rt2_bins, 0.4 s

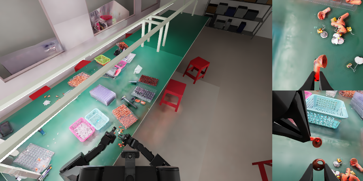R 371 120 65, 51 84 -19, 86 -48 18, 13. L 379 188 70, 60 -14 -79, -46 -87 -20, 6. Camera -76 -22 1215, 66 -1 -75, 1 -100 1

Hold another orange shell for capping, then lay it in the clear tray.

0 128 128 127 127 128 128 232 128 129 128 128 128 128 254
